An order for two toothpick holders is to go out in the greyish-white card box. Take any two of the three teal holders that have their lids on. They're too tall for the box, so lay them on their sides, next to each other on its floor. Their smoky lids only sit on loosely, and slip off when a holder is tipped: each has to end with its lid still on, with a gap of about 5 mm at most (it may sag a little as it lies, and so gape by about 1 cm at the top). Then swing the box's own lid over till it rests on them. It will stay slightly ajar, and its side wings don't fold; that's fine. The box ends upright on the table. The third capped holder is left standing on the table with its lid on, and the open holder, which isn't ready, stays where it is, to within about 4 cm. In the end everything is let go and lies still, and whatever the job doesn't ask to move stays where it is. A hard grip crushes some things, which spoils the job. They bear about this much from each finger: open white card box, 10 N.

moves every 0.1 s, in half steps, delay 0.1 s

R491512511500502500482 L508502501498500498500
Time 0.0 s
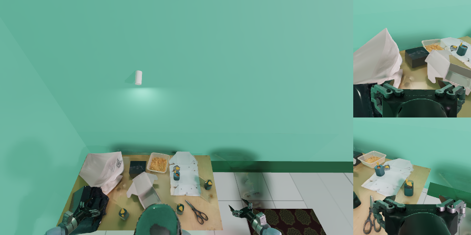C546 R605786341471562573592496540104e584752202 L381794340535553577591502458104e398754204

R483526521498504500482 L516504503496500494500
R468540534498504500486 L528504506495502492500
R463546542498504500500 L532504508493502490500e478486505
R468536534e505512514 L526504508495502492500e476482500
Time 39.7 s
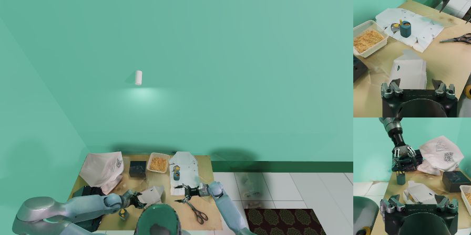C546 R502796354412547503502497600085e606764267 L452815348551579534556500417083e358689292

L500498498500500500513
hold
hold
L502500496
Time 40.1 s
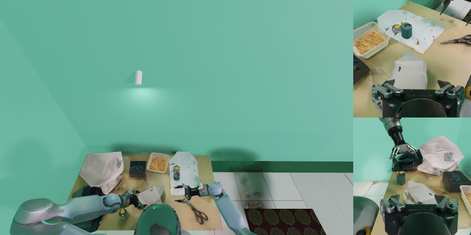C546 R502796354412547503502497600085e606764267 L452814348551578535556501417102e358689290

hold
hold
hold
hold
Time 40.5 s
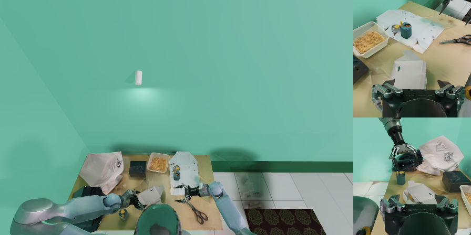C546 R502796354412547503502497600085e606764267 L452814347551578535556500417102e358689290

hold
hold
hold
hold
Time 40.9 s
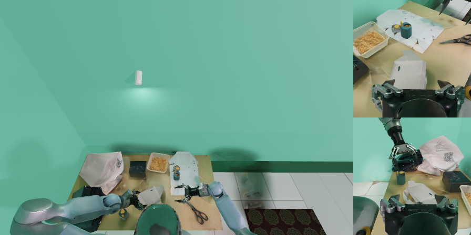C546 R502796354412547503502497600085e606764267 L452814347551578535556500417102e358689290

hold
hold
hold
hold
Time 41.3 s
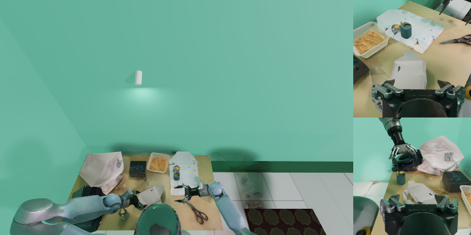C546 R502796354412547503502497600085e606764267 L452814347551578535556500417102e358689290

hold
hold
hold
hold
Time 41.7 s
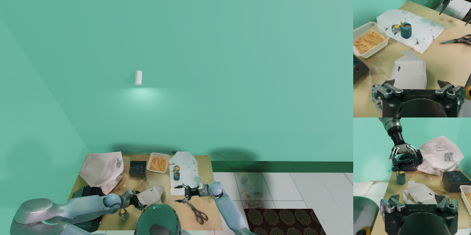C546 R502796354412547503502497600085e606764267 L452814347551578535556500417102e358689290

done
